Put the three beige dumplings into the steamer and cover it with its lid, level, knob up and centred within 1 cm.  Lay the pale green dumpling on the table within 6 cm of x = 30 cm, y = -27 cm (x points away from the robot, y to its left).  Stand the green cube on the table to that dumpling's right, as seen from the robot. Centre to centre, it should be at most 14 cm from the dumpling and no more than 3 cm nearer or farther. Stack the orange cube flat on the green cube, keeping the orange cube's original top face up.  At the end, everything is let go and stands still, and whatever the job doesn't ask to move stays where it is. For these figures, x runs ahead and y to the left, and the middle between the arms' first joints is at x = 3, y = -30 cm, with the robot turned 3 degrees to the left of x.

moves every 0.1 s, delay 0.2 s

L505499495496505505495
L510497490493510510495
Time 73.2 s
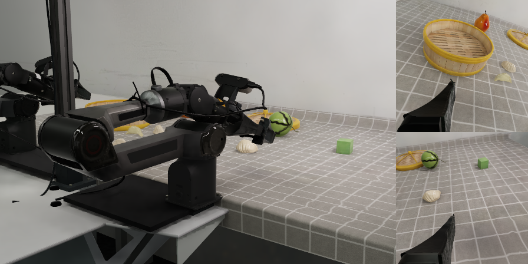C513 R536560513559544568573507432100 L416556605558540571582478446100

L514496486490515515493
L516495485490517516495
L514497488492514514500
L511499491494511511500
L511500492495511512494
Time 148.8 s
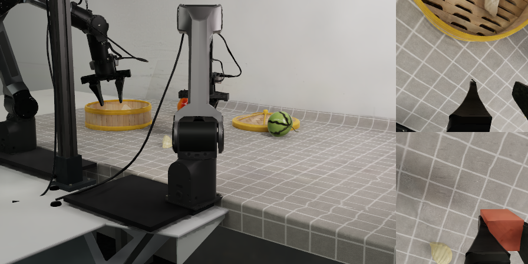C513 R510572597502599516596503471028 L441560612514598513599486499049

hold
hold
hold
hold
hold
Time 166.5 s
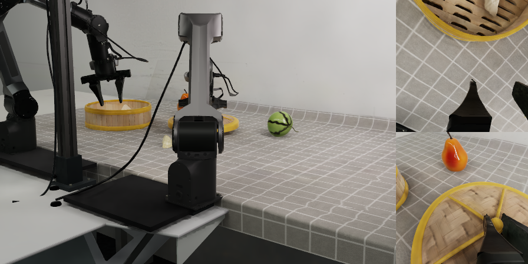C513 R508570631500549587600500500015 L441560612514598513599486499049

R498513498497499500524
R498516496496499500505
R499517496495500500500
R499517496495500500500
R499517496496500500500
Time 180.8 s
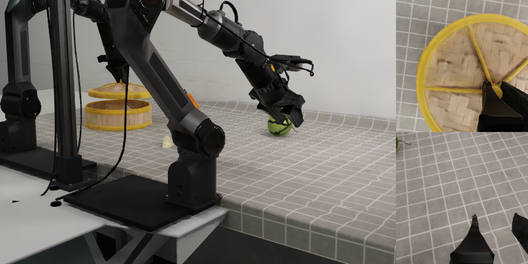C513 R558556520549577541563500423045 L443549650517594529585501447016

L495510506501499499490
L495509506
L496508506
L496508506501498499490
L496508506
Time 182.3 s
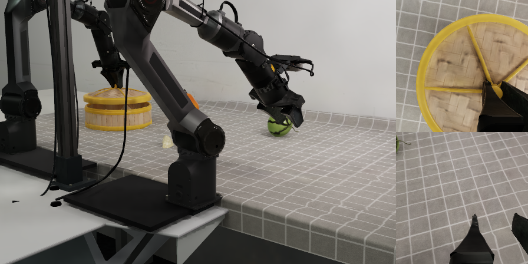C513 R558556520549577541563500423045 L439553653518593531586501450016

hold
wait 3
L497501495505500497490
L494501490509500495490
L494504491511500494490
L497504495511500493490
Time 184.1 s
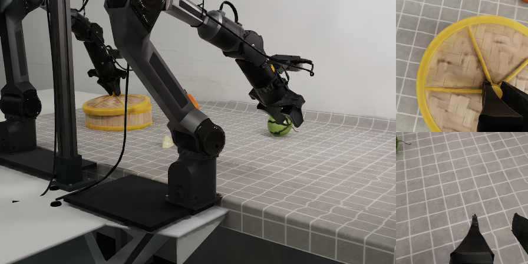C513 R558556520549577541563500423045 L437559652524588542587500450016

L504504505495500504490
L503506504494500504490
L502506502494500504490
L501506501494500503490
L501506499496500503490
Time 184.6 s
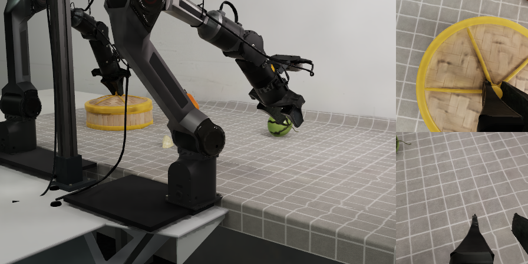C513 R558556520549577541563500423045 L439560655521591537587501450016

L500506498497500502490
L500506497497500501490
L499506497497500502490
L499506497497500502490
L499505497
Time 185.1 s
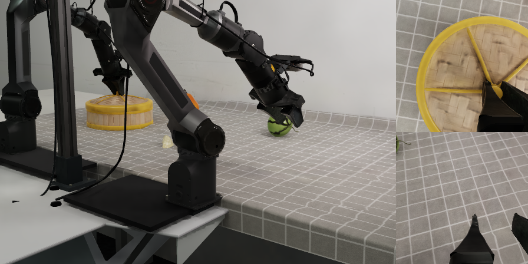C513 R558556520549577541563500423045 L439560656520591535587501450016

L499505496
L499505497
L499505497
L499504497
L499503497499500501532
L499503497499500501532
L499503498499500500524
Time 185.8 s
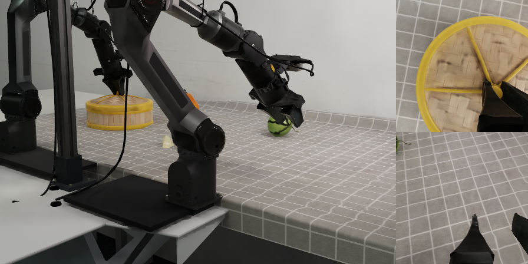C513 R558556520549577541563500423045 L440560656519592535586501450019

L498502499499500500505
L496487496
L495472493
L489457482
L485441476503499498500
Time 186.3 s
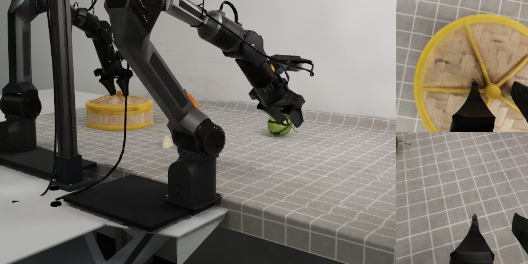C513 R558556520549577541563500423045 L440560655518593532586501450046

L483436473506500497500
L481440470506500496500
L487457481505500497500
L494472492505500497500
L499482500505500497500
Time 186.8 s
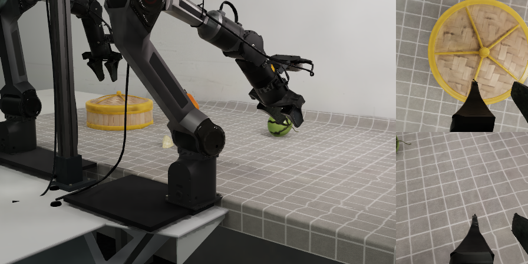C513 R558556520549577541563500423045 L432545643516594529586501450046

L501483503506500497500
L501483503506500497500
L501483503506500497500
L502486503505500497500
L502490504504500498500
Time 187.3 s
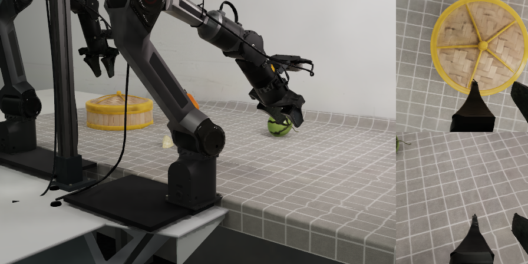C513 R558556520549577541563500423045 L431542641516594529587501450046

L502494504503500498500
L502497503
L501498502
hold
hold
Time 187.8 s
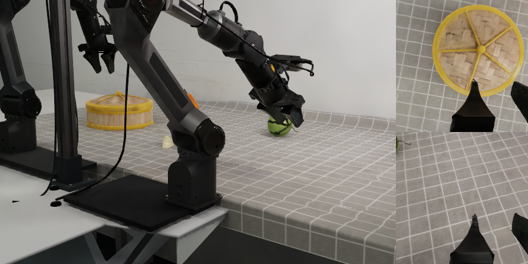C513 R558556520549577541563500423045 L431539642518593532587500450046

hold
hold
hold
hold
hold
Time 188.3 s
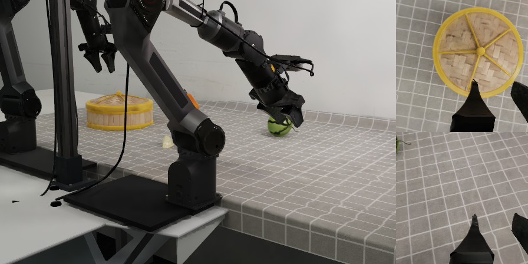C513 R558556520549577541563500423045 L432539642519592533587500450046

hold
hold
hold
hold
hold
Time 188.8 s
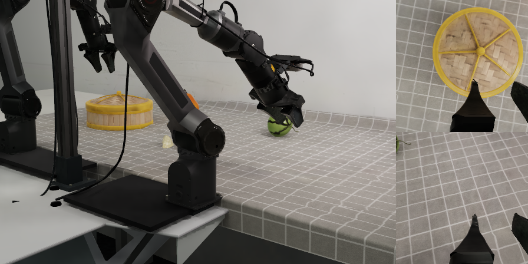C513 R558556520549577541563500423045 L432539642519592533587500450046

hold
hold
hold
hold
hold
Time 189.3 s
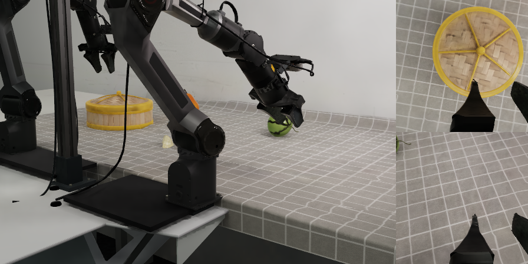C513 R558556520549577541563500423045 L432539642519593533587500450046

done
